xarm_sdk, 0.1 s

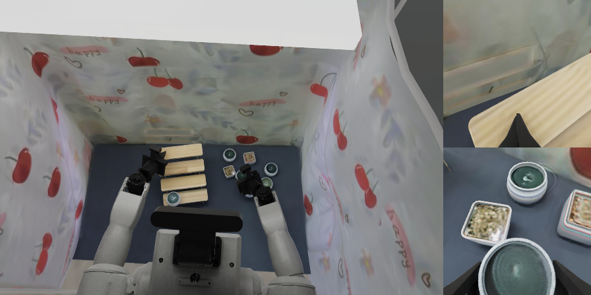R 522 -130 60, 63 43 -65, 56 -83 0, 63. L 548 215 218, 82 -32 -48, -36 -93 1, 0. Camera 15 -48 1486, 41 1 -91, 6 -100 1
right.set_servo_cartesian([521.8, -130.1, 59.8, -179.7, -49.7, 33.9])
right.set_gripper_position(597)
left.set_servo_cartesian([547.7, 215.5, 218.2, 179.4, -61.6, -20.4])
left.set_gripper_position(0)

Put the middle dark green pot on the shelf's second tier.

right.set_servo_cartesian([498.7, -138.2, 82.9, -180.0, -50.0, 33.9])
right.set_gripper_position(213)
left.set_servo_cartesian([545.8, 216.1, 213.4, 179.7, -60.5, -19.9])
